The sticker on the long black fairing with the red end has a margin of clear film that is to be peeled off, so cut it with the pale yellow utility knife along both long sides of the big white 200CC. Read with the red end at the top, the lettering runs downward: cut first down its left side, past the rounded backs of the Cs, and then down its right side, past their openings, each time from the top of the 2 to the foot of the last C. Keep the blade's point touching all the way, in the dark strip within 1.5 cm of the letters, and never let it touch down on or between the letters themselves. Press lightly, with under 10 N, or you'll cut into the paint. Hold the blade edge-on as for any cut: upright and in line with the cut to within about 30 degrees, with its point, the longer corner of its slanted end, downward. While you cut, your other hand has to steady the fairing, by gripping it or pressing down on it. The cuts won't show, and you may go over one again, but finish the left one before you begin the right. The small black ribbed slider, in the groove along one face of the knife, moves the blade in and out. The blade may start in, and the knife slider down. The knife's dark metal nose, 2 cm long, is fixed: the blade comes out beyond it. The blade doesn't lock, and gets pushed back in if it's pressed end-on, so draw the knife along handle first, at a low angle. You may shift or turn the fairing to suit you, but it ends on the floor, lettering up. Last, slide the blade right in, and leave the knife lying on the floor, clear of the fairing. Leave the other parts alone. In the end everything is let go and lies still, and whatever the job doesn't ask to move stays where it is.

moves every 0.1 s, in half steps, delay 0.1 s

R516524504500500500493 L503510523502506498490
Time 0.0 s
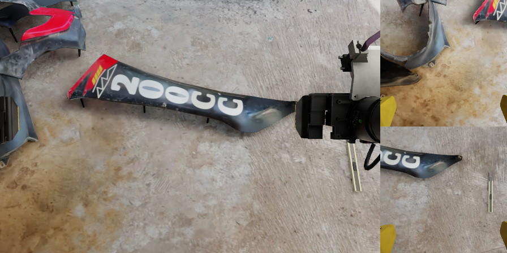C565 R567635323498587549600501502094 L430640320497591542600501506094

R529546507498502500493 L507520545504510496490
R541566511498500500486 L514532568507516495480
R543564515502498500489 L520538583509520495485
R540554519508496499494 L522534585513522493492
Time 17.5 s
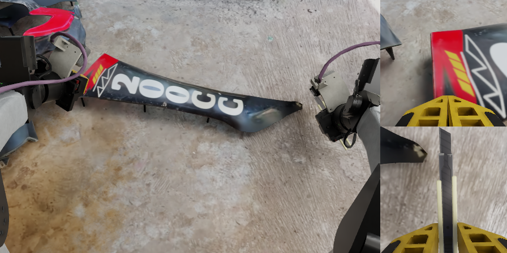C565 R591695351510591541587472541015 L457693371544568559583494444000

R457464555523462458490 L491550471479494506500
R454462553523462458490 L491550471479494506500
R450458552525462457490 L489550471479494508500
R445452554527464457490 L489550471479494508500
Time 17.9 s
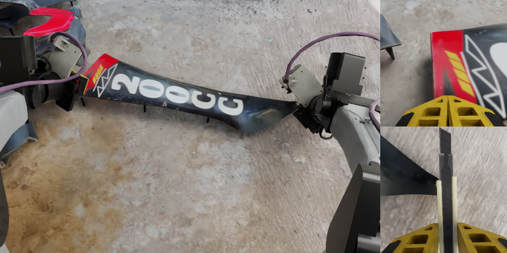C565 R581695358513586549571457556015 L457693371544568559583494444000

R442448550529464457490 L489550471479494508500
R440446547531466459490 L489550471479494508500
R466450534526476469490 L491550471479494508500
R464450534528478469490 L491550471479494508500
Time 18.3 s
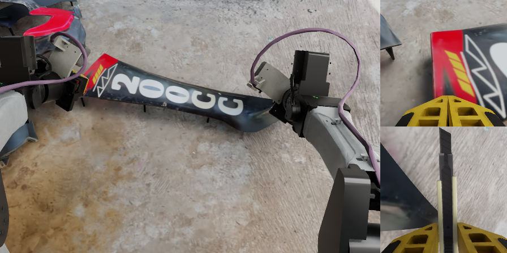C565 R569693364514579559549442565015 L457693371544568559583494444000

R454450533528476467490 L489550471479494508500
R463454526525482473490 L491550471479494506500
R447454524527478473490 L491550471479494506500
R447452524532478471490 L489550471479494508500
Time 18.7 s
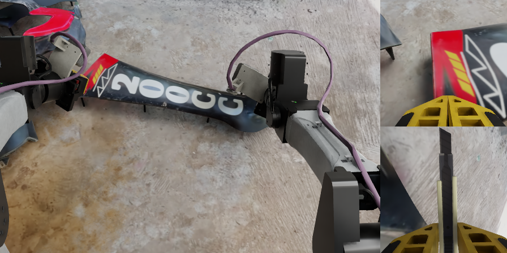C565 R560691367514573567533433567015 L457693371544568559583494444000

R459456521527484475490 L489550471479494508500
R445452520531482473490 L489550471479494508500
R441448519533480474490 L489550471479494508500
R450456514531484475490 L489550471479494508500
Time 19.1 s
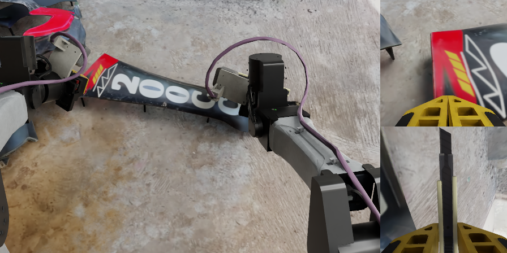C565 R550690369512566574518425564015 L457693371544568559583494444000

R442452511531482475490 L489550471479494508500
R443450509535482476490 L489550471479494508500
R447452508533486478490 L491550471479494508500
R439452501533484478490 L491550471479494508500
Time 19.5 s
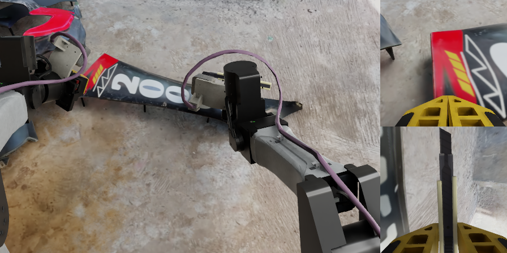C565 R537688369507557582499418557015 L457693371544568559583494444000

R438448497537486478490 L491550471479494508500
R442454495535486480490 L491550471479494506500
R439454487535486480490 L491550471479494506500
R439448485537488480490 L491550471479494508500
